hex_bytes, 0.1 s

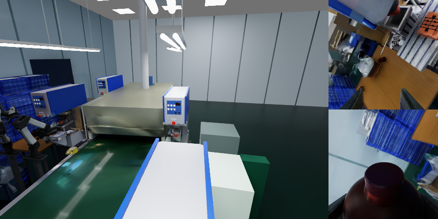R -1411 796 1626, -95 11 30, 23 90 38, 69. L -1594 607 1676, 39 47 79, 38 70 -61, 37. Camera 1119, 0 31 95, 100 0 0

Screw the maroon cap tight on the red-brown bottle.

8008008008068049F16FF7FE7FA7F8800800800A1E
